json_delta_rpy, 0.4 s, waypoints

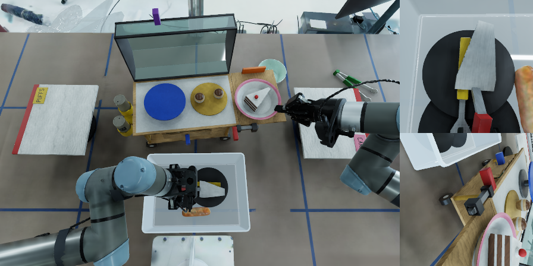R 482 -285 195, 41 65 -64, 34 54 77, 4. L 261 29 49, 0 -28 -96, -100 1 -1, 36. Camera 177 -26 811, 35 -1 -94, -2 -100 0

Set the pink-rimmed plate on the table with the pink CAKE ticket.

{"right": {"position": {"x": 1.0, "y": -0.9, "z": 35.9}, "rotation": {"roll": 0.2, "pitch": -0.3, "yaw": 0.0}, "grip": 0.00}, "left": {"position": {"x": 0.7, "y": 0.5, "z": 33.1}, "grip": 0.41}}
